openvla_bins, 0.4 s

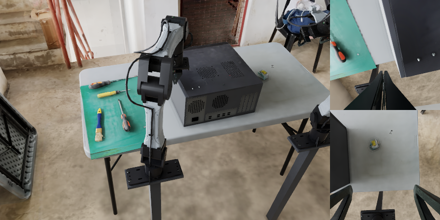R 609 -284 1175, -10 36 93, 98 -14 16, 98. L 39 -117 1117, 2 69 73, 100 -3 1, 4. Camera 906, 0 -72 -69

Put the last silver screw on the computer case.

128 128 128 128 128 128 255 174 120 136 134 127 123 0
